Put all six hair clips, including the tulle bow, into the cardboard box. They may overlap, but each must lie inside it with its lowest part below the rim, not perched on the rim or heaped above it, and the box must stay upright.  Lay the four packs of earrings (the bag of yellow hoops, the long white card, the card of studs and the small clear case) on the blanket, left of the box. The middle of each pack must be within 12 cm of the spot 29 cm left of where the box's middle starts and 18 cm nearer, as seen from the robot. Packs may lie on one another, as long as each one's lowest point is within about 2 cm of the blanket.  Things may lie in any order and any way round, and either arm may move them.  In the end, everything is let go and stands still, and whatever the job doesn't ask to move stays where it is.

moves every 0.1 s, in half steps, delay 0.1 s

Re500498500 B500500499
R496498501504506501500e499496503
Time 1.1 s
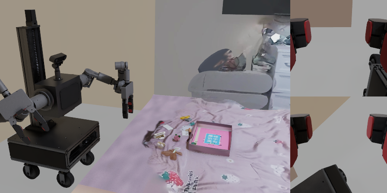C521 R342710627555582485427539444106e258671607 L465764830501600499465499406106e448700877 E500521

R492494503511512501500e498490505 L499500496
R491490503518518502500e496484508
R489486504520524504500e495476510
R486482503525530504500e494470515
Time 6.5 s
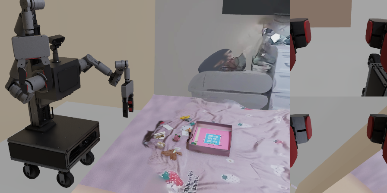C521 R355632617501600498589500545106e327575650 L465761830501600498465499406106e439685884 E500521

L500520500
L501518502
L500514500
L498508501
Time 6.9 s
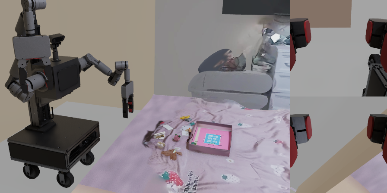C521 R356632617500600500589500546106e328574649 L465762830501600498465499406106e438685884 E500521

L500504500
hold
hold
B504499505
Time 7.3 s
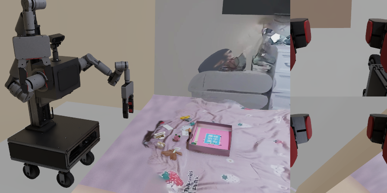C521 R356632617500600500589500546106e329574649 L465763829501600498465499406106e438685885 E500521

B507498511
B511498516
B513497520
B514497521
B514496522
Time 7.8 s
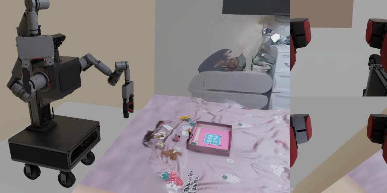C521 R361632617500600500588500548106e333574648 L466763832501600498467499406106e437685886 E500521

B514496523
B514496523
B514496523
B514496523
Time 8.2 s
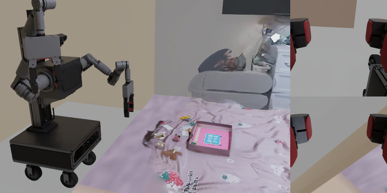C521 R371632617500600500586500552106e342574647 L467763836502600498471499404106e435685889 E500521

B514496523
B514495523
B514495523
B514495523
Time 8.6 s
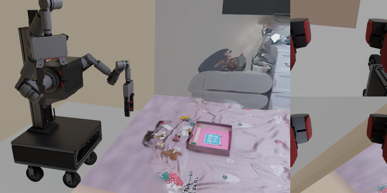C521 R380632617500600500584500555106e350574646 L467763840502600498475499403106e433685892 E500521

B514496523
B514496523
B514496523
B514496523
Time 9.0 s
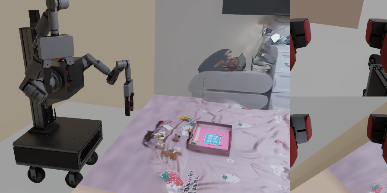C521 R389632618500600500581500558106e357574645 L467763844502600498479499402106e432685894 E500521

B514496523
B514496523
B514496523
B514495523
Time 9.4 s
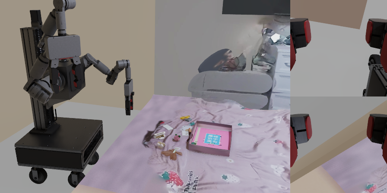C521 R398632619500600500579500561106e365574645 L467763848502600498483499402106e430685897 E500521

B514495523
B514495523
B514496523
B514496523
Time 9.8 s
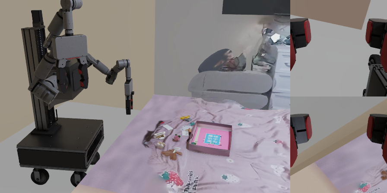C521 R407632620500600500577500564106e373574645 L467763852502600498486499401106e428685899 E500521

B514496523
B514496523
B514496522
B514496523
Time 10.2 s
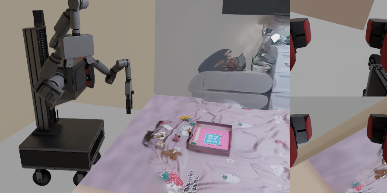C521 R415632622500600500574500567106e380574645 L467763855502600498490499401106e426685901 E500521

B514496523
B514497523
B514497523
B514497523
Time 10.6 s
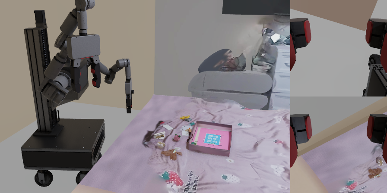C521 R424632624500600500571500570106e389574646 L466763859502600499494499400106e423685903 E500521

B514497523
B514498523
B514498523
B515498523
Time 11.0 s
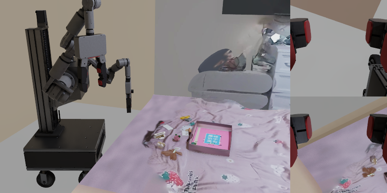C521 R432632626500600500569500573106e396574646 L465763862502600499498499400106e421685905 E500521

B515498523
B515498523
B515499523
B515499523
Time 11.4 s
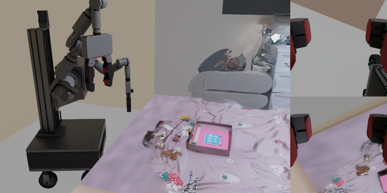C521 R442632629500600500566500576106e404574648 L464763866502600499502499400106e418685907 E500521

B515499523
B515498523
B514498523
B514498523
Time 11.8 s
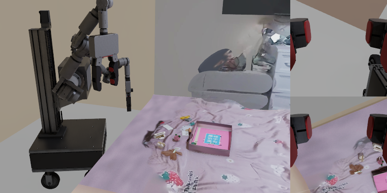C521 R450632632500600500563500578106e412574649 L464763870502600499506499400106e416685909 E500521

B514498523
B515498523
B515498523
B515499523
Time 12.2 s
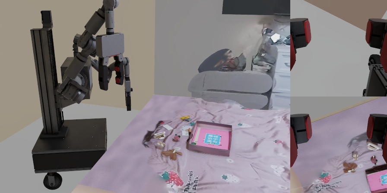C521 R458632635500600500559500580106e420574651 L462763874502600499510499401106e413685911 E500521

B515499523
B515499523
B515498523
B515498523
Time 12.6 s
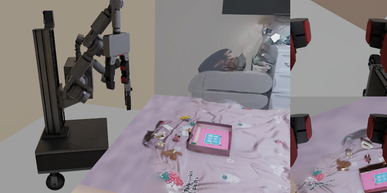C521 R467632639500600500556500583106e427574653 L461763878502600499514499401106e410685913 E500521

B515498523
B515498522
B515498522
B514498523
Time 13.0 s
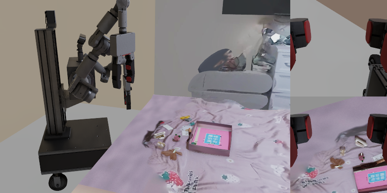C521 R475632643500600500553500585106e435574656 L460763881502600499518499402106e408685914 E500521

B514498523
B514498523
B515498523
B515498523
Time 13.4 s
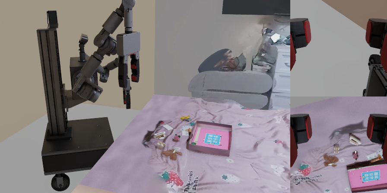C521 R482632647500600500550500587106e442574659 L458763885502600499522499402106e405685916 E500521

B515498523
B515498523
B515498523
B515498523
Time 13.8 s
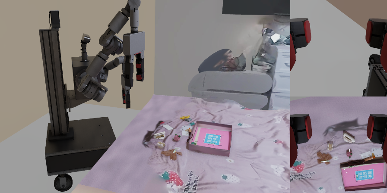C521 R490632652500600500546500589106e449574662 L457763888502600499525499403106e402685917 E500521

B515498523
B515498523
B515498523
B515498523
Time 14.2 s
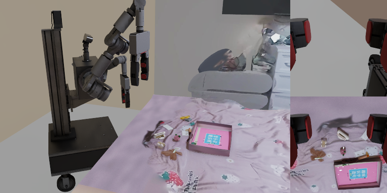C521 R498632657500600500543500590106e457574665 L455763892502600499529499404106e399685919 E500521

B515498523
B515498523
B515498523
B515498523
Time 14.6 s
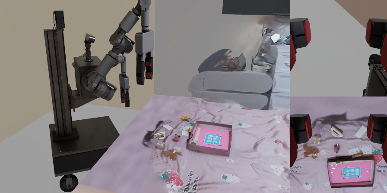C521 R505632662500600500539500592106e464574669 L453763895502600499533499406106e396685920 E500521

B515498523
B515498523
B515498523
B511499517
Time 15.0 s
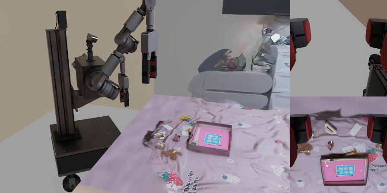C521 R512632668500600500535500594106e470574672 L451763899502600499537499407106e394685921 E500521

B508500511
B504500507
hold
hold
